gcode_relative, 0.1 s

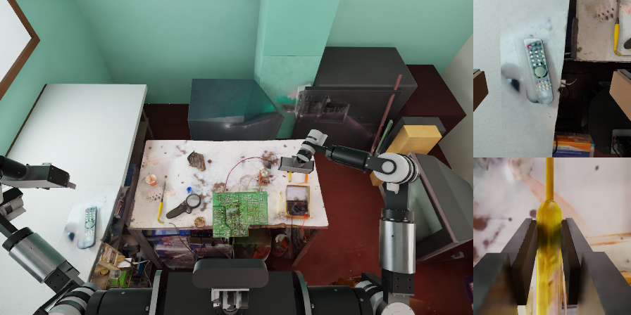R 606 -291 89, 35 -4 -94, -14 -99 -1, 13. L 345 546 422, 28 0 -96, 1 -100 0, 74. Camera -83 3 1212, 56 -3 -83, -1 -100 2

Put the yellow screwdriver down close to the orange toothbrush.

T1 G91 G1 X13.1 Y-17.3 Z-6.0 A-0.4 B0.2 C-3.1 S0.0
